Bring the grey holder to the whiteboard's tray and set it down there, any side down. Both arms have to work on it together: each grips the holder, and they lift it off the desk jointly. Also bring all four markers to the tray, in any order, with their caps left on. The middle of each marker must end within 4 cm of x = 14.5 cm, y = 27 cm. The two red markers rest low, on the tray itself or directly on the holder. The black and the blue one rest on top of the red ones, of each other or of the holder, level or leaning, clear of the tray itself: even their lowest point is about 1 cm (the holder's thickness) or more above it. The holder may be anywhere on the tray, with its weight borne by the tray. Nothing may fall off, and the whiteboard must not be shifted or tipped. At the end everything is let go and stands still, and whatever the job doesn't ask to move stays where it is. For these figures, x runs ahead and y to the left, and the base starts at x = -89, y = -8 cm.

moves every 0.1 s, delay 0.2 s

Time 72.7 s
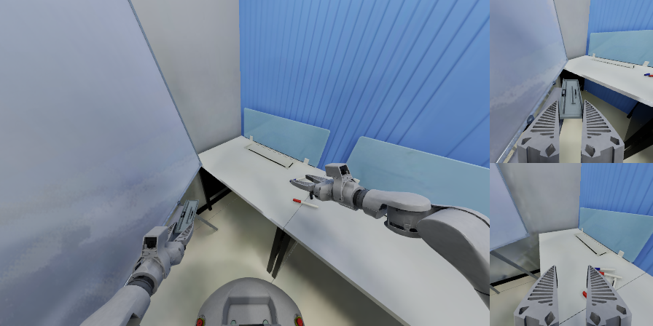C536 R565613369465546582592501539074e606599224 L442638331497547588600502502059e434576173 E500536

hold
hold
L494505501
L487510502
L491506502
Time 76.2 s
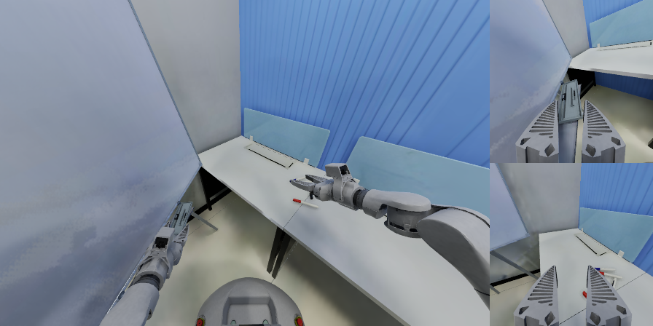C536 R565613369465546582592501539074e606599224 L436642332482546587594533502062e430580177 E500536

L492499502500500501489
L495500501500500500494
L494500501
L494500501
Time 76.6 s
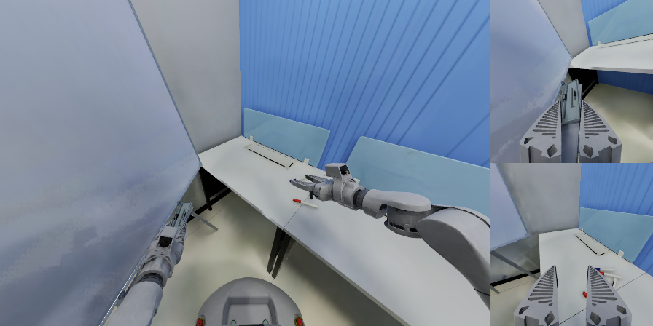C536 R565613369465546582592501539074e606599224 L433642333480545587593536502044e429581178 E500536

L495500501
L495500502
L494500502
L496500501
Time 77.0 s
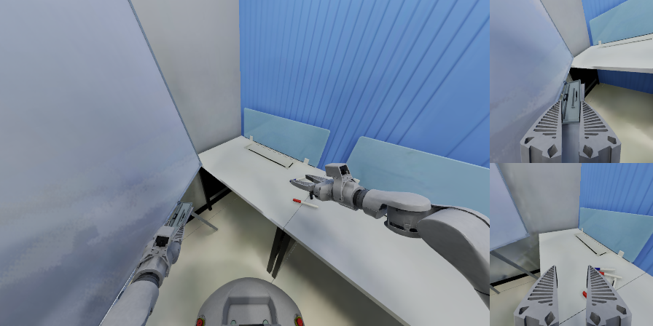C536 R565613369465546582592501539074e606599224 L431642333480546587593536502044e429580178 E500536

hold
hold
hold
hold
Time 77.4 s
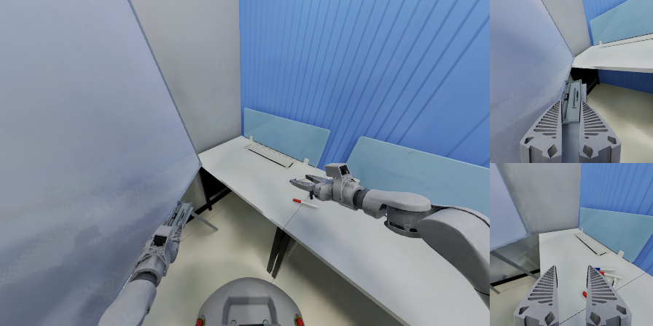C536 R565613369465546582592501539074e606599224 L430642333480545587593536502044e429581179 E500536

L510493503
L521485507
L524477509501500501507
L522476510501500501507
L511485506
L501492503
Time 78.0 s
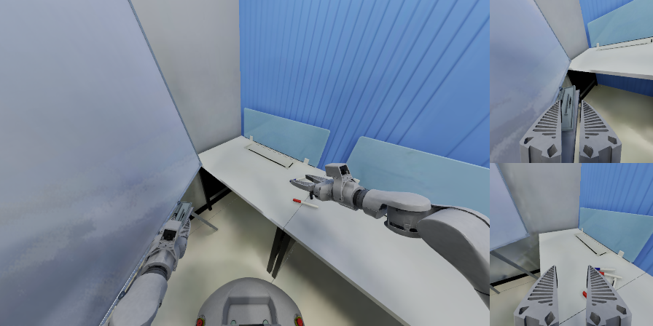C536 R565613369465546582592501539074e606599224 L439637336481546587594535502048e430584181 E500536

L498497501
L498497501
L498497500
L498497500
